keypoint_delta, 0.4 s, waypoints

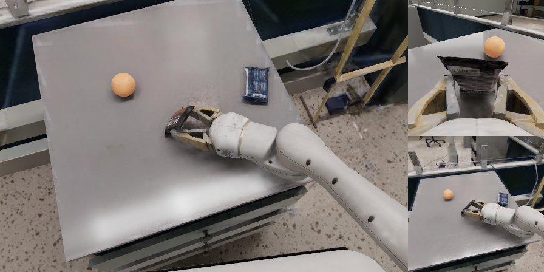R -57 685 339, -91 18 37, 38 -1 93, 54. Camera 740, -1 91 40, 100 1 0

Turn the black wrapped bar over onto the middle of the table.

R526511489507528504505528495
